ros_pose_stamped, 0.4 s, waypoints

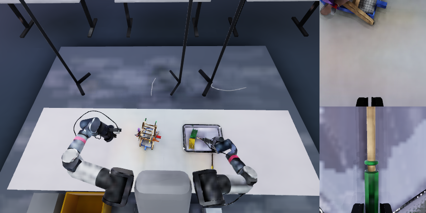R 373 -427 44, 39 -4 -92, 86 -33 38, 13. L 357 366 217, 1 -42 -91, -100 -1 0, 0. Camera -103 4 1400, 53 2 -85, 2 -100 -1
right_pose: {position: {x: 0.3728, y: -0.4274, z: 0.0439}, orientation: {x: 0.800, y: 0.565, z: 0.153, w: 0.131}}
right_gripper: {position: 0.0134}
left_pose: {position: {x: 0.3572, y: 0.3663, z: 0.2168}, orientation: {x: 0.695, y: -0.685, z: 0.154, w: 0.152}}
left_gripper: {position: 0.0000}

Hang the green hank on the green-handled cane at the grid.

right_pose: {position: {x: 0.3786, y: -0.4172, z: 0.0349}, orientation: {x: 0.799, y: 0.568, z: 0.151, w: 0.127}}
right_gripper: {position: 0.0000}
left_pose: {position: {x: 0.3572, y: 0.3662, z: 0.2168}, orientation: {x: 0.695, y: -0.685, z: 0.154, w: 0.152}}
